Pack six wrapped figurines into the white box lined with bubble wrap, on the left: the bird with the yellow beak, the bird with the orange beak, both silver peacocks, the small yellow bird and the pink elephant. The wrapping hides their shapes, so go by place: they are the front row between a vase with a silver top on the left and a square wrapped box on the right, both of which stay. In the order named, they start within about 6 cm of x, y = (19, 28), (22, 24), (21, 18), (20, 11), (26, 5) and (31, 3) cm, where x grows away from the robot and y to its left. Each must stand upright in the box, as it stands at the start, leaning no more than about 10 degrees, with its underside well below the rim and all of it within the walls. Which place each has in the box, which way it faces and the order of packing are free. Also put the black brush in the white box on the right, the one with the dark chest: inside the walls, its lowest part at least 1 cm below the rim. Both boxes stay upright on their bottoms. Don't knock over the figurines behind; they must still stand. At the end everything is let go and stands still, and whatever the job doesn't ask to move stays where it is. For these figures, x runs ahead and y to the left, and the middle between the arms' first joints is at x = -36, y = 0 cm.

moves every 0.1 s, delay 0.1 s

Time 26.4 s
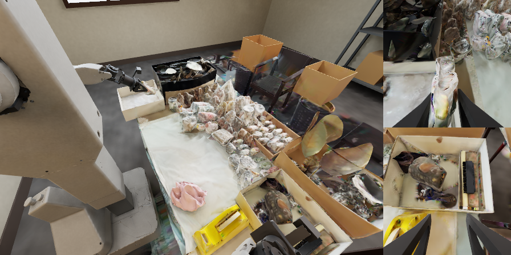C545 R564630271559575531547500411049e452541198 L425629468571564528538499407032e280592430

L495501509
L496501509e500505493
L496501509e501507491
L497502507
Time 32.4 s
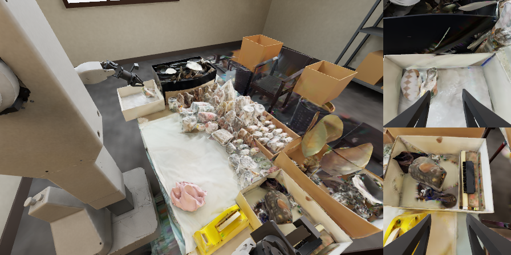C545 R564630271559575531547500411049e452541198 L413636493568567528538500408045e286605416

L515499481
L516497481499501501495e505502506
L517500478499501503495e506502509
L524501468498503503500
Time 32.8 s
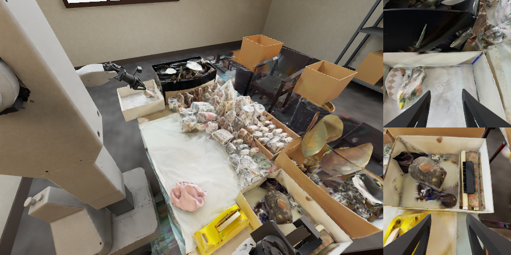C545 R564630271559575531547500411049e452541198 L418638484565571527539500408042e289607416

L518496481
L518496485499500501500e509504511
L521499481499499503500e512504515
L528502469497501503500
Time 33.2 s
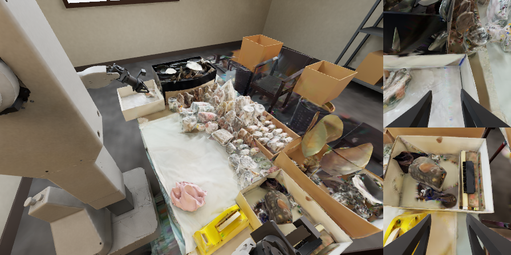C545 R564630271559575531547500411049e452541198 L425638475563574526538500408041e292609418

L521494483
L520496488499500500500e510497524
L523499487499497501500e516500527
L532501475497499501500
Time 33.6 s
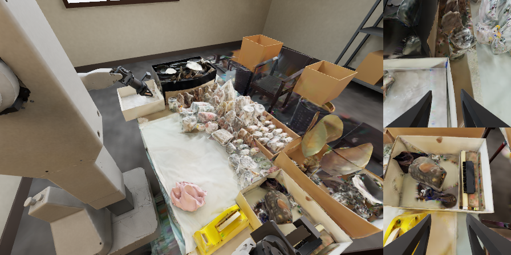C545 R564630271559575531547500411049e452541198 L434639466560576524540498408041e297611424

L523495490
L524496492499497499500e522509512
L527501488498494500500e528513510
L535502479496496500500
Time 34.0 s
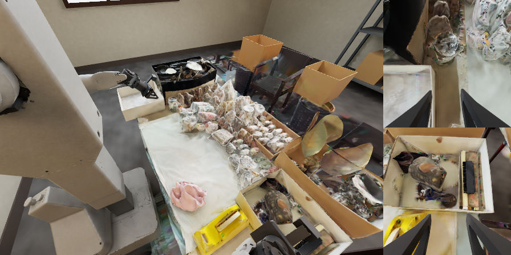C545 R564630271559575531547500411049e452541198 L441639461559577525543497410041e304613429

L526495493498497499500
L526497495498495498495e528512504
L529503490497493499495e532512504
L534503488496493499500
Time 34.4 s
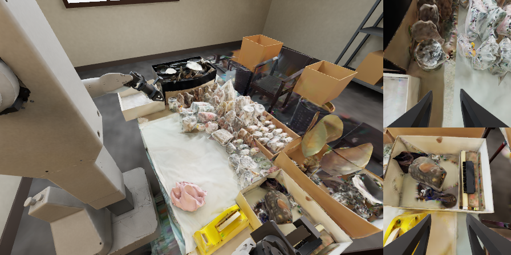C545 R564630271559575531547500411049e452541198 L453640454557578526549493413037e317620428

L527496495497495498500
L523498495498495498500e523505508
L519502494498495499500e518499516
L517503498499497500500
